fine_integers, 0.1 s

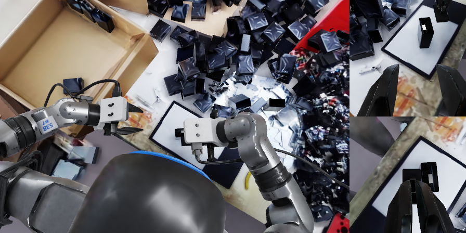R 186 -10 92, -26 58 -77, 93 38 -3, 5. L 189 126 105, 26 -78 -57, -95 -32 1, 40. Camera 94 3 760, 20 6 -98, 31 -95 0
18569,-960,9246,-14134,-20832,-4707,529,18947,12601,10468,19428,-13893,10028,4029

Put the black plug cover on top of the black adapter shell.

18884,-712,9642,-14060,-20850,-4851,0,18947,12601,10468,19428,-13893,10028,4072
